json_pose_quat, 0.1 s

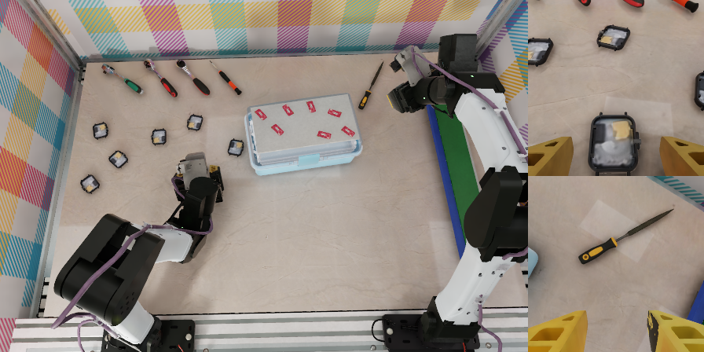R 529 -287 134, 53 22 -82, 52 -85 10, 38. L 378 207 34, 87 11 -47, 13 -99 1, 55. Camera 28 38 902, 36 1 -93, -2 -100 -2
{"right": {"position": [0.529, -0.287, 0.134], "rotation": [0.033, -0.913, -0.273, -0.301], "gripper": 0.038}, "left": {"position": [0.378, 0.207, 0.034], "rotation": [0.029, -0.857, -0.056, -0.512], "gripper": 0.055}}

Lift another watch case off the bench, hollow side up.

{"right": {"position": [0.469, -0.222, 0.155], "rotation": [0.052, -0.888, -0.412, -0.197], "gripper": 0.037}, "left": {"rotation": [0.029, -0.857, -0.057, -0.512], "gripper": 0.056}}
